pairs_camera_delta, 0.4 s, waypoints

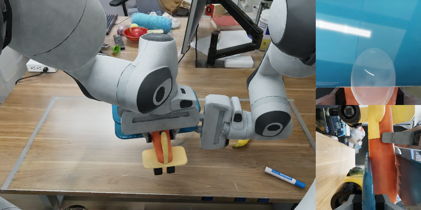R 100 56 808, -100 -3 6, -1 -77 -64, 13. L 7 86 718, 3 80 59, 99 -11 10, 50. Camera 736, 0 -77 -64

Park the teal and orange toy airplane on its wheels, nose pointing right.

R: position x=+0 y=-1 z=-1 rotation rx=-0.2 ry=-0.4 rz=-0.1 grip=+30 | L: position x=+0 y=-1 z=-1 rotation rx=+0.0 ry=+0.1 rz=-0.1 grip=-41
